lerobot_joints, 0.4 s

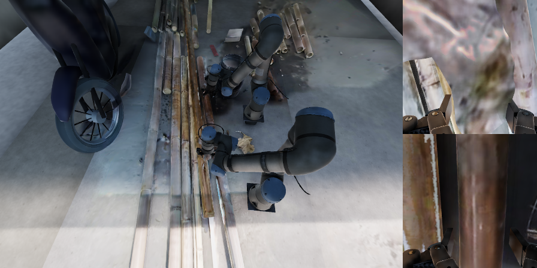R joints -92 -98 -143 -20 92 76, 388 -462 109, 16 3 -99, -97 -20 -16, 66. L joints -104 -92 -132 -46 90 76, 352 108 158, -1 0 -100, -100 1 1, 59. Camera 355 541 1191, 4 -50 -86, -100 -9 0
{"right_j1.pos": -91.7, "right_j2.pos": -98.3, "right_j3.pos": -142.6, "right_j4.pos": -20.2, "right_j5.pos": 92.1, "right_j6.pos": 76.2, "right_grip.pos": 75, "left_j1.pos": -103.8, "left_j2.pos": -92.4, "left_j3.pos": -132.1, "left_j4.pos": -45.8, "left_j5.pos": 89.8, "left_j6.pos": 76.3, "left_grip.pos": 68}

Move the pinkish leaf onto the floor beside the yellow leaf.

{"right_j1.pos": -91.7, "right_j2.pos": -98.3, "right_j3.pos": -142.6, "right_j4.pos": -20.2, "right_j5.pos": 92.1, "right_j6.pos": 76.2, "right_grip.pos": 76, "left_j1.pos": -119.2, "left_j2.pos": -83.5, "left_j3.pos": -146.4, "left_j4.pos": -40.1, "left_j5.pos": 89.9, "left_j6.pos": 53.4, "left_grip.pos": 22}
